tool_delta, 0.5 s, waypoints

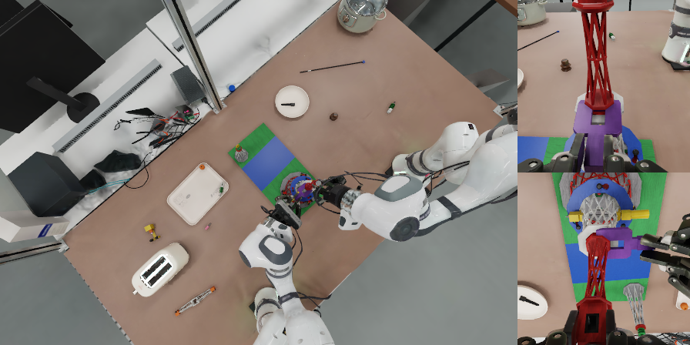R 221 797 66, -33 86 38, -75 0 -66, 24. L 163 919 16, 62 50 61, 70 1 -72, 17. Camera 1181, 0 99 14, 100 0 0

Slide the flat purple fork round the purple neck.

R501501500500500500476 L511502518499501499483
